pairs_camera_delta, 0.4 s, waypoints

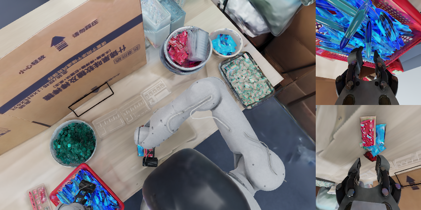R -44 182 1212, -2 24 97, -100 -5 0, 44. L -324 472 1122, 0 25 97, 95 31 -8, 28. Camera 1306, 0 -25 -97

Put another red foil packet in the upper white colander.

R: position x=-5 y=+38 z=+27 rotation rx=-0.6 ry=+0.4 rz=-2.7 grip=+1 | L: position x=+0 y=-10 z=-37 rotation rx=+0.4 ry=+0.0 rz=+0.1 grip=+1
